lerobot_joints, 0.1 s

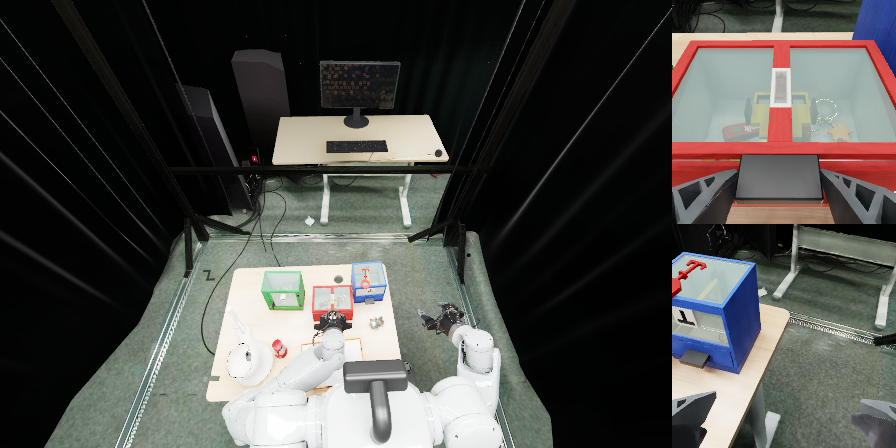R joints -117 -78 123 -135 -1 49 49, 361 -294 241, 78 24 -57, 30 -96 0, 79. L joints 81 -56 -34 -115 -61 21 66, 401 83 111, 75 0 -66, 0 -100 -1, 44. Camera -57 72 1274, 64 -1 -77, -3 -100 -1
{"right_j1.pos": -117.4, "right_j2.pos": -78.3, "right_j3.pos": 123.5, "right_j4.pos": -134.7, "right_j5.pos": -1.1, "right_j6.pos": 49.2, "right_j7.pos": 48.8, "right_grip.pos": 100, "left_j1.pos": 81.3, "left_j2.pos": -56.1, "left_j3.pos": -34.4, "left_j4.pos": -115.5, "left_j5.pos": -61.3, "left_j6.pos": 21.2, "left_j7.pos": 66.3, "left_grip.pos": 56}

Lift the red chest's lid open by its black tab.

{"right_j1.pos": -117.4, "right_j2.pos": -78.3, "right_j3.pos": 123.5, "right_j4.pos": -134.7, "right_j5.pos": -1.1, "right_j6.pos": 49.2, "right_j7.pos": 48.8, "right_grip.pos": 100, "left_j1.pos": 80.3, "left_j2.pos": -55.4, "left_j3.pos": -35.2, "left_j4.pos": -118.9, "left_j5.pos": -61.0, "left_j6.pos": 22.0, "left_j7.pos": 67.8, "left_grip.pos": 0}
